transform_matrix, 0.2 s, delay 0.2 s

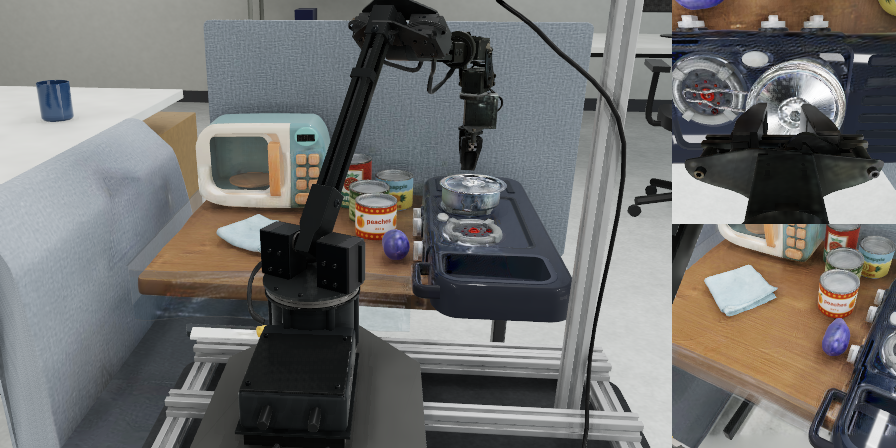R 398 -190 127, 0 -1 -100, 100 -2 0, 27. Camera -598 -76 398, 93 8 -36, 9 -100 0
matrix: 0.015 1.000 -0.001 0.398 1.000 -0.015 -0.008 -0.190 -0.008 -0.001 -1.000 0.127; gripper: 0.027

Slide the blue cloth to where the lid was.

matrix: 0.071 0.997 -0.005 0.387 0.997 -0.071 -0.002 -0.128 -0.003 -0.005 -1.000 0.117; gripper: 0.033
